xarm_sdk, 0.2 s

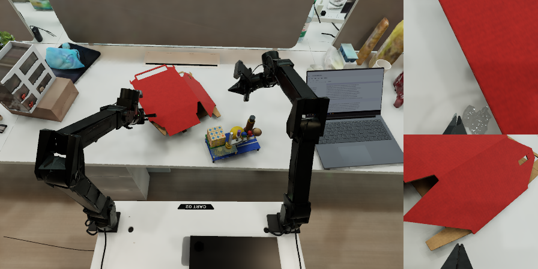R 494 -128 135, 16 81 -57, 98 -19 -1, 0. L 394 248 76, 57 3 -82, 6 -100 1, 0. Camera -177 4 869, 53 -1 -85, 0 -100 2
right.set_servo_cartesian([494.1, -128.0, 135.5, -179.3, -55.4, 78.3])
right.set_gripper_position(0)
left.set_servo_cartesian([393.9, 248.1, 75.6, 179.5, -34.5, 3.7])
left.set_gripper_position(0)

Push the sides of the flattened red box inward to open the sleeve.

right.set_servo_cartesian([533.2, -104.0, 93.3, -179.7, -61.5, 80.3])
left.set_servo_cartesian([394.2, 249.3, 76.1, 179.8, -34.6, 3.8])
